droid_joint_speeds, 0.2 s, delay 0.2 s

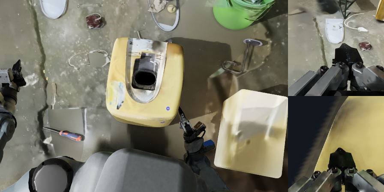R joints -74 61 -13 67 106 -1 -76, 330 -85 276, 72 55 42, 34 26 -91, 0. L joints 149 -45 -85 -122 -72 -2 -7, 337 568 433, 88 24 -42, 26 -97 0, 0. Camera 104 17 1443, 20 5 -98, 23 -97 0

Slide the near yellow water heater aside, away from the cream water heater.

[0.00, 0.00, -0.03, 0.03, -0.03, 0.02, 0.01, 1.00, 0.00, 0.00, 0.00, 0.00, 0.00, 0.00, 0.00, 1.00]
